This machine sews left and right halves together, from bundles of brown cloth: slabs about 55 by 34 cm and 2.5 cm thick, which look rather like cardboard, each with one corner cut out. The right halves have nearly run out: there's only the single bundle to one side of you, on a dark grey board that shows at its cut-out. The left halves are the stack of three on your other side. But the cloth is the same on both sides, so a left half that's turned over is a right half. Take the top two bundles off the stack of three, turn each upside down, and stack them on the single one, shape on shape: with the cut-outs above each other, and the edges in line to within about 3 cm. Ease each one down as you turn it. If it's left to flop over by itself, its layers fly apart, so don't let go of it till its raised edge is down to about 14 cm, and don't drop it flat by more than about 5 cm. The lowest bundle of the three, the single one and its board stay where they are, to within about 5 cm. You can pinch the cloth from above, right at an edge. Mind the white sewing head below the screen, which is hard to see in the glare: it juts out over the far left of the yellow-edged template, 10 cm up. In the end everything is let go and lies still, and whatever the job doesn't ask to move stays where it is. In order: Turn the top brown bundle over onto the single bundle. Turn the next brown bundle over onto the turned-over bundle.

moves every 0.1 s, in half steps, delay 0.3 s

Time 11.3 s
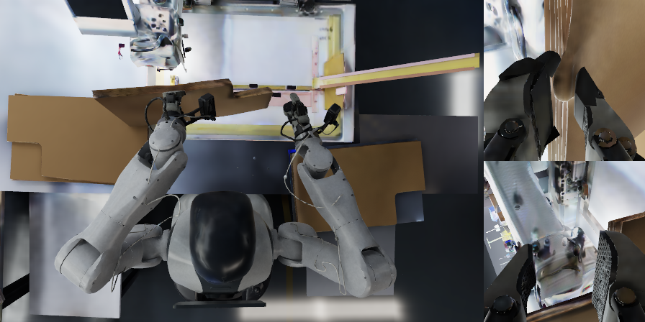C593 R550776300481545587504589454037e589712180 L466758297498575566509566425008e423702191

R360470481524494502500 L545498509479500494492e519522563
R370476478518494499500e443492563 L533496507487502493492
R392476482512498497500e462500559 L518492505
R406480483506496502500 L510492503
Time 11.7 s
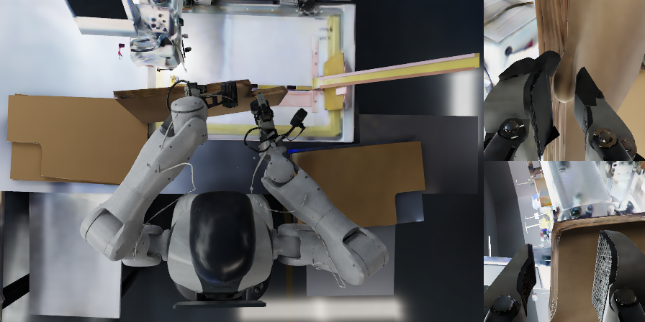C593 R523767299480524595501597475037e582710190 L480759298500590543511543410008e435705207

R429482487 L506492500
R449486492 L504492500
R471492494e509514535 L504492500e487504507
R486498497e525520542 L506492500e487504507
